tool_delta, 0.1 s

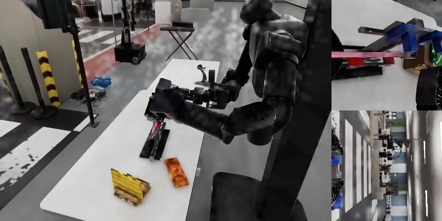R 26 459 976, -98 -3 20, 20 3 98, 32. L -45 543 874, -3 69 72, 95 25 -19, 7. Camera 797, 0 50 87, 100 0 0

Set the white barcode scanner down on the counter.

R487558484499496497501 L512519486500501501493
